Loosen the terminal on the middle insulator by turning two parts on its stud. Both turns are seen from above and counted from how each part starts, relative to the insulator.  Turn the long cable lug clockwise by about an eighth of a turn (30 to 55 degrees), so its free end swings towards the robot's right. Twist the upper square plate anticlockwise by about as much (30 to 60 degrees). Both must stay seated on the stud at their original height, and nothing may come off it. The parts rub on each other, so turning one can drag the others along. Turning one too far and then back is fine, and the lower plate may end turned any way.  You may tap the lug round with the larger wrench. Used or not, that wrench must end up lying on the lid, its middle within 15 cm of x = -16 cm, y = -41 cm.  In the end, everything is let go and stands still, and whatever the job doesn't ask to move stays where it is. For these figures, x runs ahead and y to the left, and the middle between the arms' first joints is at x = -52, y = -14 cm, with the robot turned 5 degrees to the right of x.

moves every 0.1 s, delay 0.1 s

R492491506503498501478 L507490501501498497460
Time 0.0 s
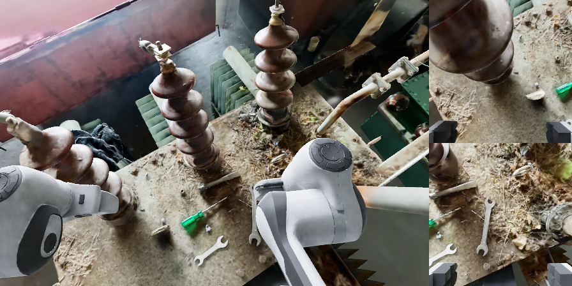C566 R547666284502600497599499511078e559578171 L411664272499600499600501510078e422578157

R484482512505497502478 L514479501502496495460
R470468522509495504491 L526463504504493491460
R458458528512493506510 L535450505505491487460
R450452532513491507500 L540442508505490486481
R447451533513491507500 L541439511505490485500
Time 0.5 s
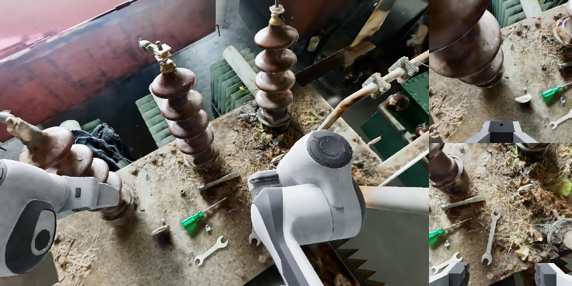C566 R539655292498600509599500517056e560578172 L418653275508600505598491516000e421578156

R447452534513491507500 L539441517505489485500
R448455536512491508500 L537444523505489484500
R447458540512491508500 L535448530504489484500
R447461543511490508500 L533452536503490484500
R446463546511490507500 L530457545502490484500
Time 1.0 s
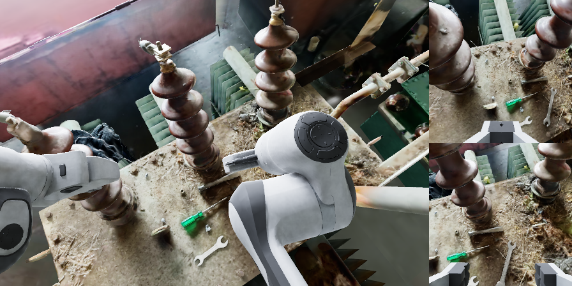C566 R522635303489595529596503527056e561577175 L430631284525595518592471526000e419578156

R445464547511490507500 L527461553501490484500
R449470544509491506500 L522470556500491485500
R453474540508491506500 L518477556500492487500
R457478537507492506500 L516481554500492488500
R469487527504494504500 L512489540499494490500
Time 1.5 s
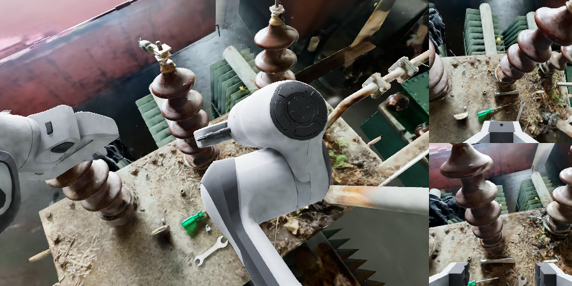C566 R506622317479589541593504537056e559574184 L437618300537589526583456533000e418575165

R469487527504494504500 L511489538500494490500
R467486528505494504500 L510488540501494490500
R462482532507493505500 L510485544502493489500
R469488525504494504500 L509489535500495491500
R468489528504494505500 L508491539500495491500
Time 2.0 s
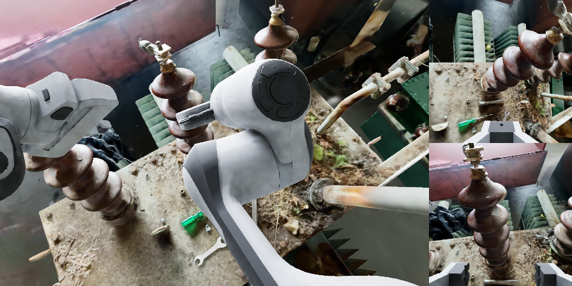C566 R496615325474584548590504543056e557573192 L439612312543584532577447536000e418572175

R466489530505493505500 L507492543501494490500
R462485535507493505500 L507491549502493489500
R468490528505494504500 L506495539500495491500
R466491530505494504500 L506496541500495491500
R465491532506494505500 L505496544501494490500
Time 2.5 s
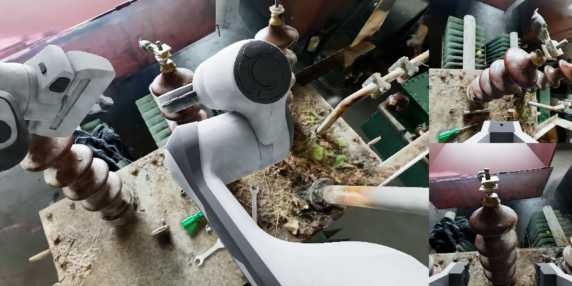C566 R487609334468578553588503548056e554572200 L440609324548579537570439538000e418571185

R461489536507493505500 L505495550502493488500
R468493529505494504500 L504497540501495491500
R467495531505494504500 L503500542501495491500
R468496532505494504500 L502501542501495491500
R468496532505494504500 L502500542502495491500
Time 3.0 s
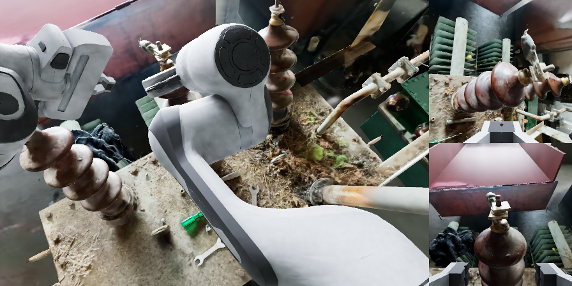C566 R478605343462572558585502553056e551573209 L440607336553573544560431541000e418571195

R469497530505494504500 L501501539501496492500
R474499524503495504500 L502502532501497493500
R478500521503496504500 L502502528501498494500
R481501518502496503500 L502502524501498495500
R482501516502497503500 L502502522502499495500
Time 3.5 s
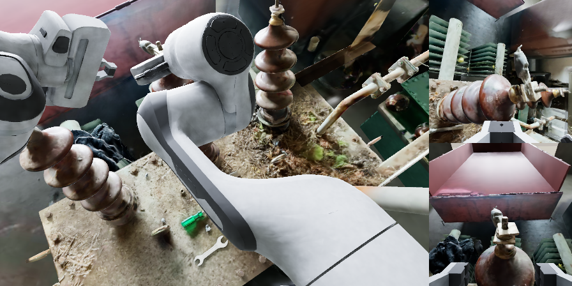C566 R471603350458568560583501556056e547574217 L439607345555569547554427543000e418572202

R483501515502497503500 L501503520502499496500
R483502514502497503500 L501503519502499496500
R484502513502497502500 L501504518502499496500
R484503513502497502500 L501504518502500496500
R485503512501497502500 L501504517502500497500
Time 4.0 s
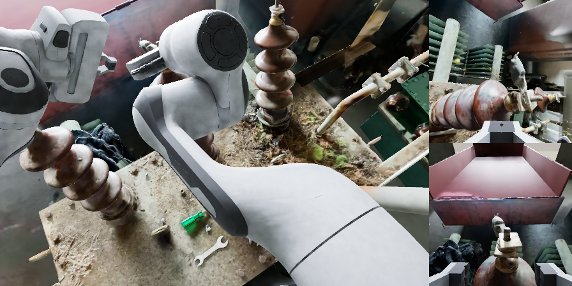C566 R468603353456566561582501558056e546575220 L438607349556566549550425543000e418573205

R487503510501497502500 L502503515
R489503508500498502500 L502503513
R491503507 L503502511
R491503505 L503503510
R491503505 L503503509
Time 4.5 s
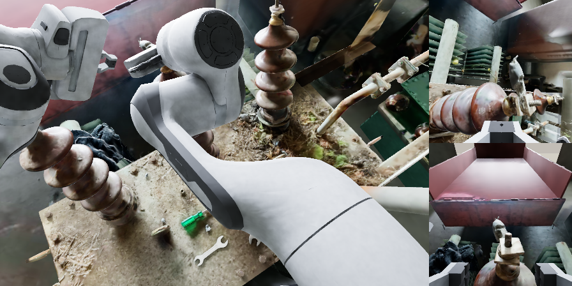C566 R467603355456565562581501558056e545575222 L438607351556566550550425543000e419573207

R492503505 L502503509
R493503505 L502503508
R495502504 L501503506
R497501502 L500501503
hold
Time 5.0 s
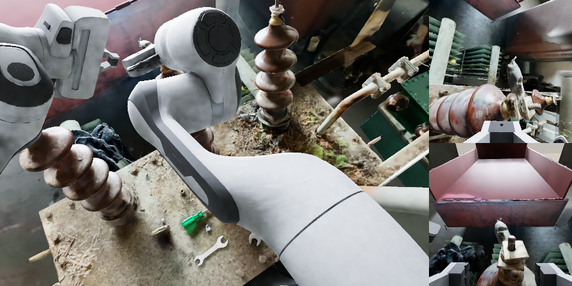C566 R465604356454565561581502559056e544576224 L439609353558565550549424542000e419574209

L500498499
R501499498 L500498498
R501499498 L500499498
R501500498 L500500498
R501500498 L500500497
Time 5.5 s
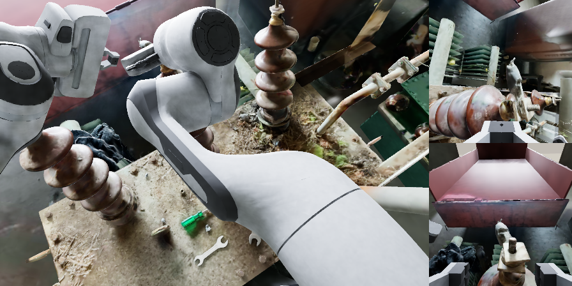C566 R465603356454564561581502559056e544576224 L439608354558564550549423542000e419574210

R501500498 L500500497
R501500498 L500500497
R501500498 L500500497
R501500498 L500500497
R501500498 L500500497
R502500498 L500500497
R502500498 L500500497
R502500498 L500500497
R502500498 L500500497
R502500498 L500500497
R502502501502499501500 L503505504499500500506
R503505504503499502500 L506510511
R503510508505498504500 L510518522
R504514511506499505500 L514526533
R503517514507499506500 L517531543
R501518516508499506500 L520532551
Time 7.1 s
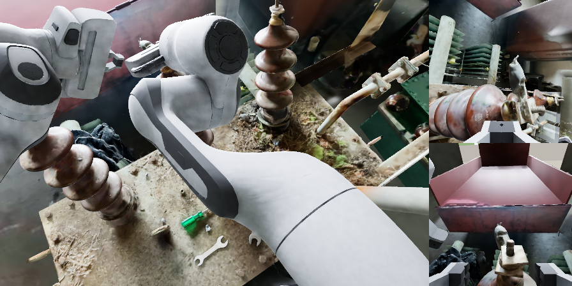C566 R466605358449558563579503561056e544576225 L441613356558565549549424543000e419575213

R498519519508498506500 L519527551
R497518521508498506500 L518522547
R495517522507498506500 L514514540
R493515524507499506500 L512507534
R491510523507499506500 L510502531502503499500
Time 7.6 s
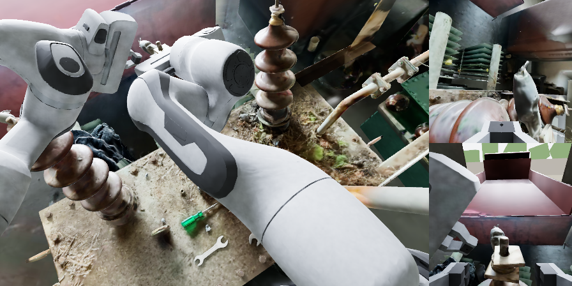C566 R466611361443548567577504564056e542577228 L447622367558566548549425543000e421579224

R489506523507499506500 L509501530502505499500
R490503522505499505500 L510502530502508499500
R491501521503499503500 L510504530501510499500
R493500519 L510505530501511499500
R494499517 L510506530500511499500
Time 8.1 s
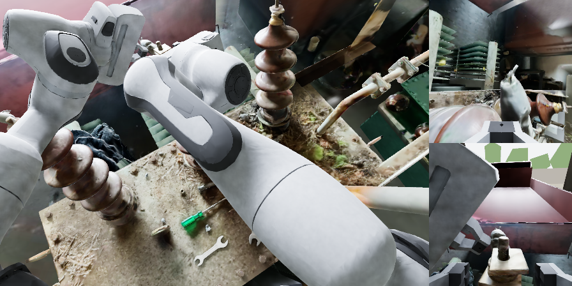C566 R464614364440542568576503565056e541579232 L451621372562565544552424538000e422583230

R495499515501500502495 L511506529500510499500
R495499513501500502495 L511507528501509499500
R495499513 L509507524501507500500
R496499512501500501496 L507507521500506500500
R497500512501500501495 L505508519500505500500
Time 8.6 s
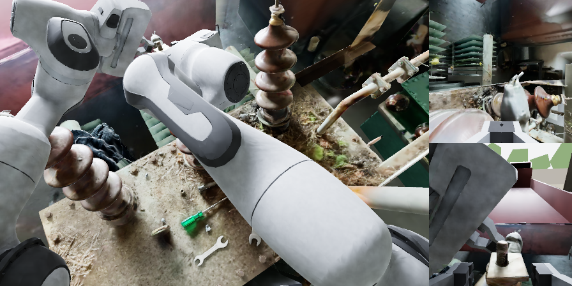C566 R463613365439541568576504565049e541580234 L454621377566564539555424533000e422587237

R498500509500501501491 L503508517500503500500
R497501505500500500491 L501509515
R498500501500500500491 L500509514
R500500500500500499491 L500509513
R500500500500500499495 L499509513
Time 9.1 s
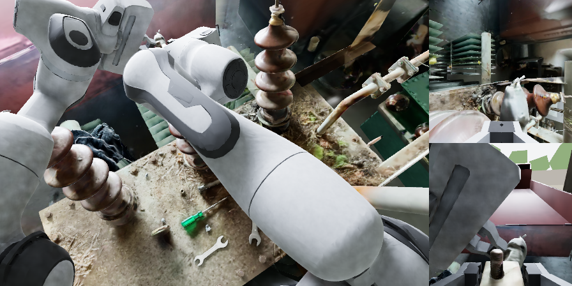C566 R463613368439540568576504565035e540581237 L455620378567564537556423532000e422588239

R500500500500500499495 L499509513
R500500500499495501495 L499509512
R500500500498490502506 L498509510
R500500501497482504500 L499509508
R500500501496477506500 L499508506
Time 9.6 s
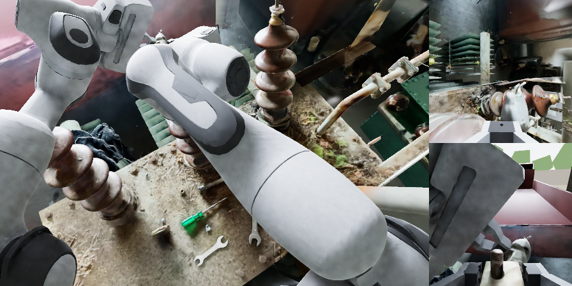C566 R463613368434540564571506570035e542581237 L455621380568564537555423531000e422589240

R500500501496475506500 L500507505
R500500501496475507500 L501506503
R500500501496475507500 L501506503
R500500501496475507500 L501505503
R500500501495475507500 L502505503
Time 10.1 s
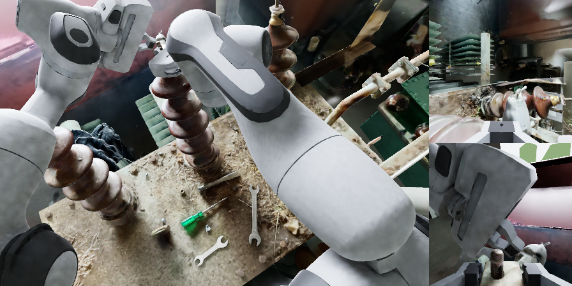C566 R462613368415537537544514588035e546583242 L455621380567564537555423532000e421590241

R500500501495475507500 L502505502
R500500501495476506500 L502504502
R500500501496478505500 L502504501
R500501501497482503500 L501505501
R500501501498485501500 L500505500
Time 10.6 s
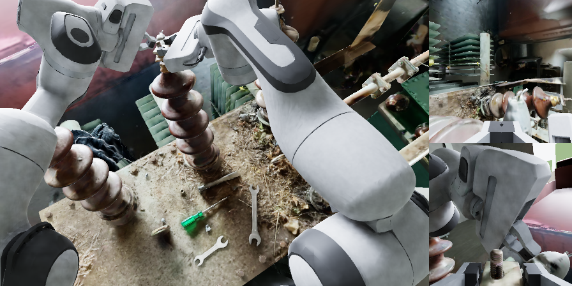C566 R462614369405528509516523596035e549588251 L455621381568563537555423531000e421591242

R500500500499490499500 L500505500
R500500500500494498500 L500505500
R500501500500497498500 L499505500
R500501500500499497500 L499503499
R500501500500499497500 L499497499
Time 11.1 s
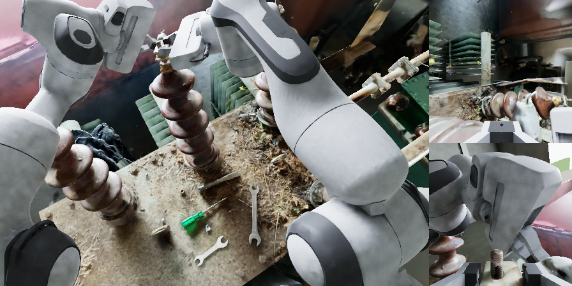C566 R462614369404527501508524597035e550591255 L455625381568564536556423532000e422591243

R500501500500499497500 L498492498
R500501500500499497500 L498490498
R500501500500499497500 L498492498
R500501500499499497500 L498494497
R500501500499499497500 L499497496
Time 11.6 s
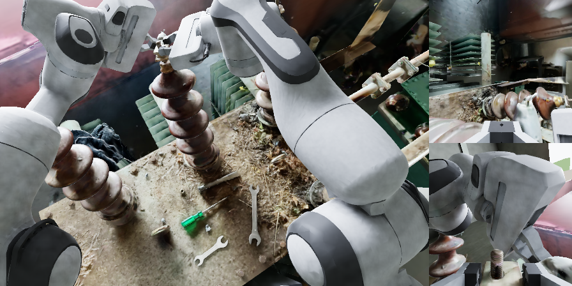C566 R462614369404527501508523597035e550591255 L455623382567564537557423531000e422592243

R500501500499499497500 L499498496
R500501500499499497500 L499500496
R500501500499499497500 L499501496
R500501500499499497500 L500501496
R500501500499499497500 L500502496
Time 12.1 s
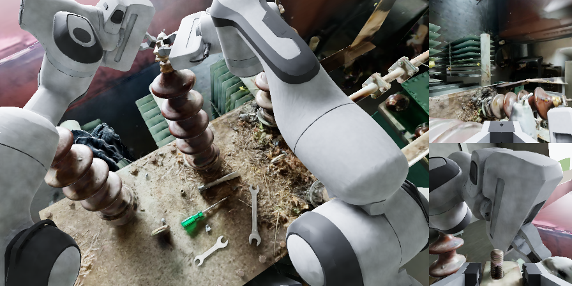C566 R462614369404527501508523597035e550591255 L455622382567564537557423530000e422591243

R500501500499499497500 L500502497
R500501500499499497500 L500501497
R500501500499499497500
R500501500499499497500
R500501500499499497500
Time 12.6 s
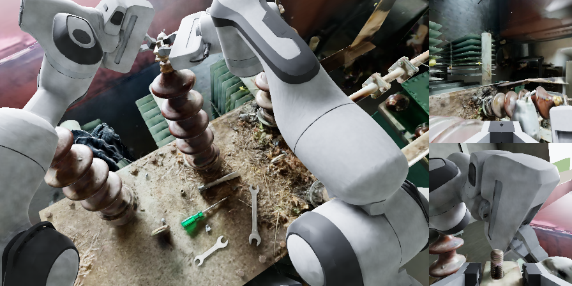C566 R462614369404527501508523597035e550591255 L455623380567565537556424531000e421591242

R500501500499499497500
R500501500499499497500
R500501500499499497500
R500501500499499497500
R500501500499499497500
R500501500499500497500 L495500501
R500501500500500497500 L489501500
R501501500500501497514 L482497498
R501501500500501497512 L475494495500499500500
R501499500499501496509 L472488489500499500500
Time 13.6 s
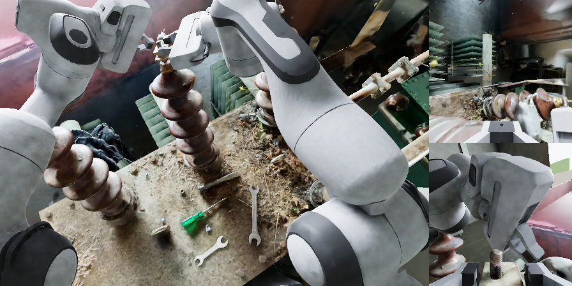C566 R463613370404527503509522597049e550591255 L451622381566565538556424533000e420590241

R499500497499500496500 L471483484500499500500
R499496497498501497500 L476482481500499500540
R498492498498501497500 L481483479500499500540
R502486498497502494530 L483484477500499500540
R507482498497503490530 L483484475499498500540
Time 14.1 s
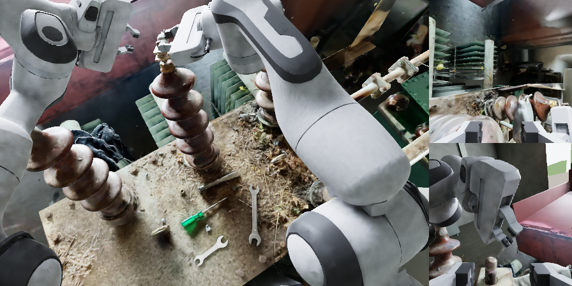C566 R464610371404528505511521597059e550591255 L443616376565564541554423534048e418586236

R513480495497504487519 L483485476499498500530
R517482492497505486500 L484486478499498500514
R518485489497505487500 L486489481
R516488486497504488500 L489492485
R512493485496503490500 L492495489
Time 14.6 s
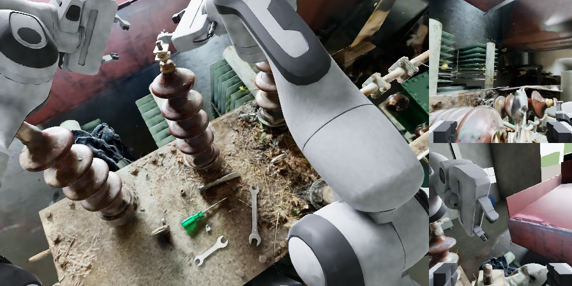C566 R469603373408538510518520596077e550590253 L438611370563564543554423535078e417582229

R510496484496502491500 L493496491499499500500
R509499484496501491500 L493497492
R509500484496501491500 L493496492
R509500483496501491500 L493495493
R509499483496501492500 L493495493
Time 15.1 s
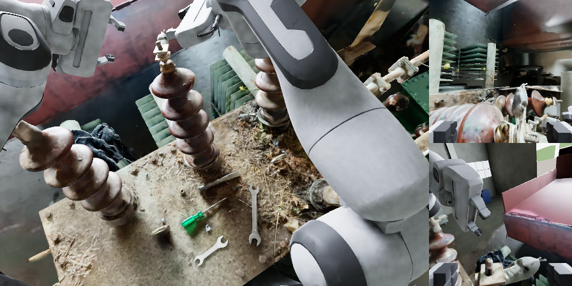C566 R473601372411543512522519596077e551588251 L436609368563565543553424536078e417580227

R509498483496501492500 L493495493
R507500483496501493500 L494496494
R505501484496501494500 L495497495
R503503484496501494500 L496498496
R502504485496500495500 L497499497
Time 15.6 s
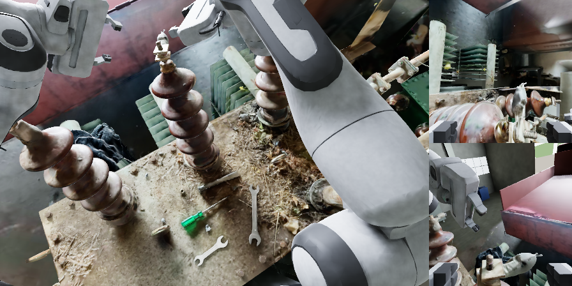C566 R475599372412546513524519595077e551587250 L435608367563564544553424536078e417580225

R502504485497500495500 L498499498
R502504485497500495500
R502503486497500496500
R502503488498501497500
R502503492
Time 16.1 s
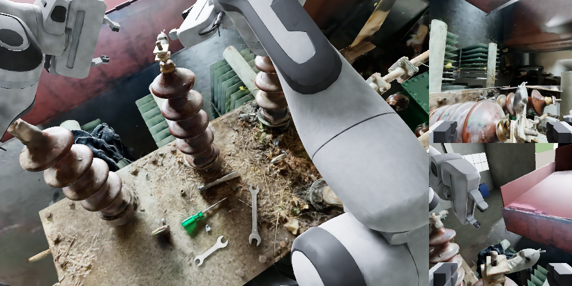C566 R475599369413549512524520595077e550586248 L434608366563565543553424537078e417580225

R501503496
R500502500
R499501502
R499500504
R499500504
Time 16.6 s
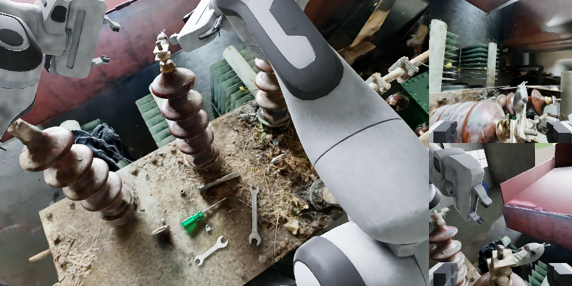C566 R475600367414550511525521595077e550585246 L434608366563565543553424537078e417580225

R499499504
R499499504
R499499503
R498500503
R498500502
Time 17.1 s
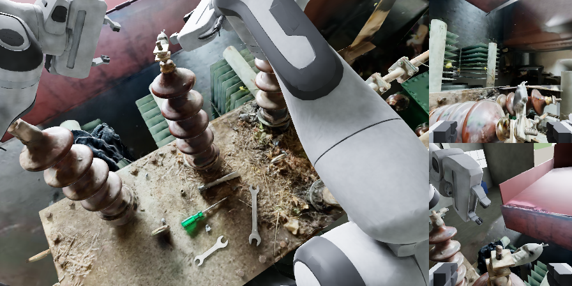C566 R475600368414550512525520595077e550585246 L435608366563565543553424537078e417580225

R498500502
R498500502
R498500502
R498500502
R499499502
R499498502
R500498502
R500498501
R500498501
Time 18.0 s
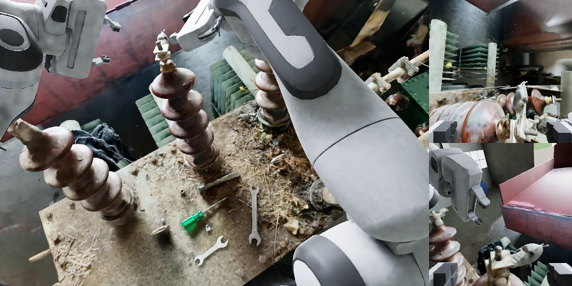C566 R475600368414550512525520595077e550585246 L435608366563565543553424537078e417580225

hold
hold
hold
hold
hold
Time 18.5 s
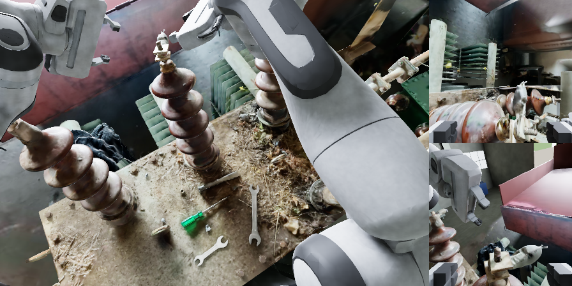C566 R475600368414550512525520595077e550585247 L435608366563565543553424537078e417580225

hold
hold
hold
hold
hold
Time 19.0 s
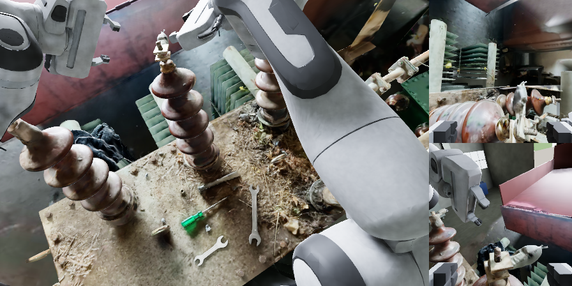C566 R475600368414550512525520595077e550585247 L435608366563565543553424537078e417580225

hold
hold
hold
hold
hold
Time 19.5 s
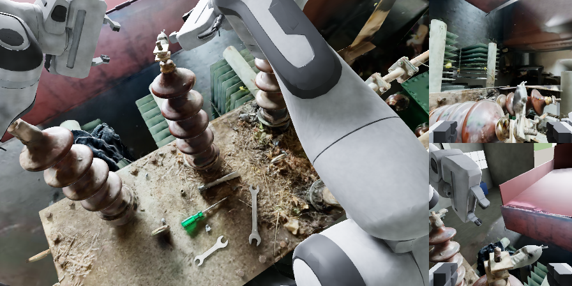C566 R475600368414550512525520595077e550585247 L435608366563565543553424537078e417580225

done
